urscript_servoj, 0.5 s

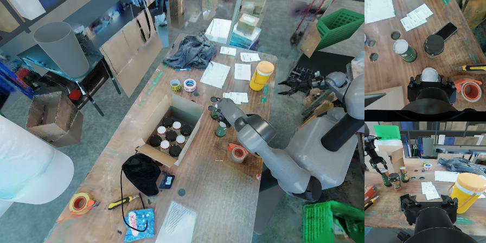R joints 42 -55 -65 125 55 -32 -51, 302 -446 230, 76 31 -56, 40 -92 3, 89. L joints 112 81 -64 -93 -89 24 36, 459 2 135, 0 -26 -97, -100 -1 0, 60. Camera 295 640 1186, 33 -39 -86, -77 -64 0
servoj([0.7377, -0.9543, -1.1272, 2.1764, 0.9630, -0.5540, -0.8876]) # right
rq_move(0) # right
servoj([1.9464, 1.4102, -1.1153, -1.6283, -1.5574, 0.4197, 0.6258]) # left
rq_move(85) # left

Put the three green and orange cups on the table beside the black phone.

servoj([1.9471, 1.4084, -1.1174, -1.6266, -1.5543, 0.4221, 0.6293]) # left
rq_move(51) # left
